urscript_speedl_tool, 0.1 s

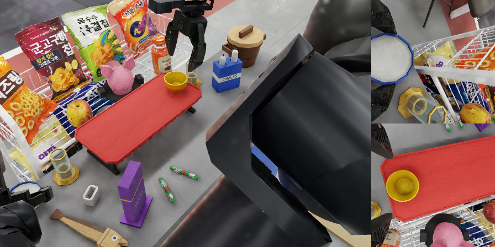R -20 576 798, -22 97 -14, -56 0 83, 94. L -393 707 452, -23 71 67, 95 0 32, 84. Camera 726, 0 71 70, 100 0 0

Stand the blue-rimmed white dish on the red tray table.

speedl(in_tool([0.000, 0.000, 0.000, 0.00, 0.00, 0.00]), a=5) # right
rq_move(0) # right
speedl(in_tool([0.021, -0.001, -0.013, 0.00, 0.00, 0.00]), a=5) # left
rq_move(137) # left
